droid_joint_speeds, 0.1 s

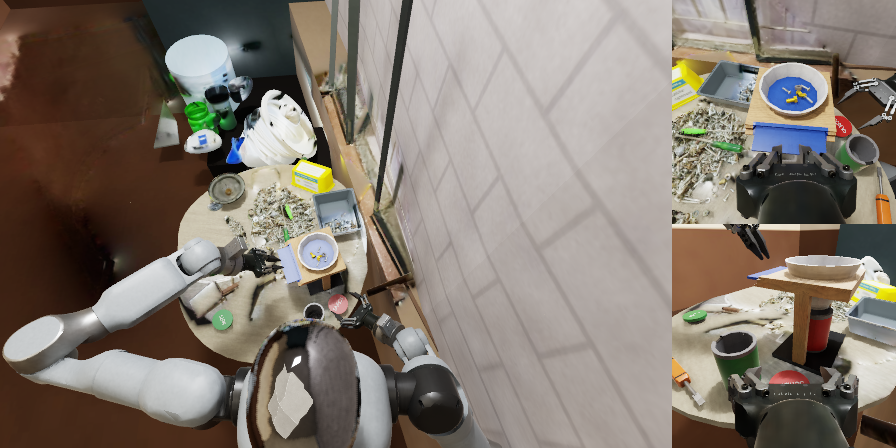R joints -105 58 20 121 4 -12 -27, 295 -61 74, 57 67 -47, 76 -65 0, 85. L joints -12 -11 67 -122 -61 36 24, 390 134 202, 25 -58 -78, -91 -41 2, 25. Camera -13 -34 1281, 45 -1 -89, -2 -100 1

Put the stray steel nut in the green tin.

[0.00, 0.00, 0.00, 0.00, 0.00, 0.00, 0.00, 0.16, -2.61, -1.23, 2.44, 0.08, -1.68, 0.07, -0.96, 0.76]
